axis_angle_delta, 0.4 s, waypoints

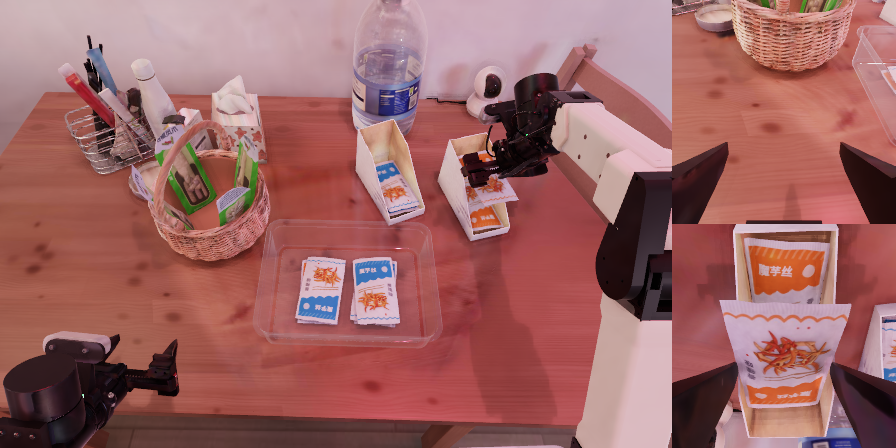R 516 -300 105, 40 8 -91, -22 98 -1, 70. L 216 271 91, 81 -14 -57, -13 -99 6, 88. Camera -20 0 696, 59 -2 -80, -3 -100 0

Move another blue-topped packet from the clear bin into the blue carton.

right position: -0.3 0.2 0.4; rotation: 0.65 -0.68 0.34 1.5; gripper: 7.9
left position: 0.0 0.0 0.0
